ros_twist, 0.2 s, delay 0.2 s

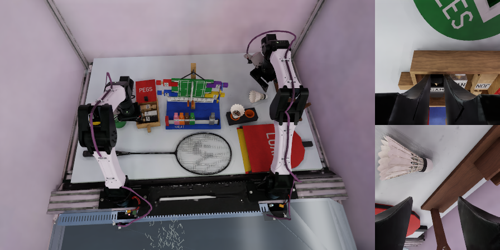R 476 -367 103, 16 -14 -98, 55 -81 21, 62. L 358 258 35, 1 4 -100, 99 11 2, 16. Camera -184 38 978, 47 -1 -88, -4 -100 -2

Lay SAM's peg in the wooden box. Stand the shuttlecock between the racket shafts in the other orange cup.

right_twist: {linear: {x: -0.007, y: 0.015, z: 0.002}, angular: {x: -0.02, y: 0.13, z: 0.72}}
right_gripper: {position: 0.062}
left_twist: {linear: {x: 0.000, y: 0.000, z: 0.000}, angular: {x: 0.00, y: 0.00, z: 0.00}}
left_gripper: {position: 0.000}
